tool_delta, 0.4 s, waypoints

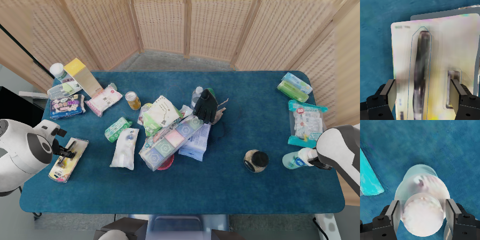R 479 653 121, 1 100 -1, -58 0 -81, 45. L -512 807 163, 1 100 1, 93 0 -38, 54. Camera 848, -1 93 36, 100 1 0

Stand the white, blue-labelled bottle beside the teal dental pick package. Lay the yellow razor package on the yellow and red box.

R499500515501499500460 L500500500500500500499
